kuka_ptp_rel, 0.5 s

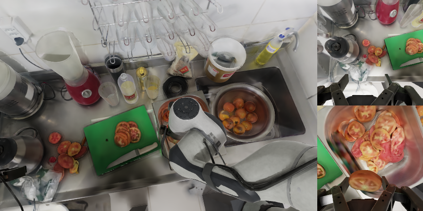R joints 63 3 -24 -140 3 140 58, 372 -4 373, -3 -2 -100, -38 -93 3, 78. L joints 28 -39 14 -151 0 124 40, 313 552 567, 26 -1 -97, 0 -100 1, 88. Camera 222 97 1207, 35 -5 -94, -16 -99 0

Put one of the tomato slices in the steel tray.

R: PTP_REL {A1 -1.41, A2 11.67, A3 1.12, A4 -3.04, A5 13.78, A6 13.41, A7 -12.57}
R: GRIP(77.5)
L: GRIP(87.3)
